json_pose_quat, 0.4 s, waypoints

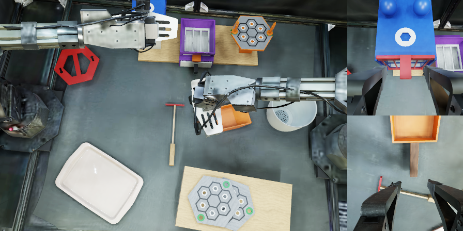R 33 -33 69, 0 1 -100, -94 -34 -1, 37. L 215 127 232, 63 4 -77, 6 -100 -1, 49. Camera -225 24 916, 29 2 -96, 10 -99 1
{"right": {"position": [0.033, -0.033, 0.069], "rotation": [0.004, -0.817, 0.577, 0.001], "gripper": 0.037}, "left": {"position": [0.215, 0.127, 0.232], "rotation": [0.013, -0.941, -0.025, -0.337], "gripper": 0.049}}

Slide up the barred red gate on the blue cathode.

{"right": {"rotation": [0.004, -0.817, 0.576, 0.001], "gripper": 0.038}, "left": {"position": [0.217, 0.129, 0.233], "rotation": [0.013, -0.940, -0.027, -0.339], "gripper": 0.008}}
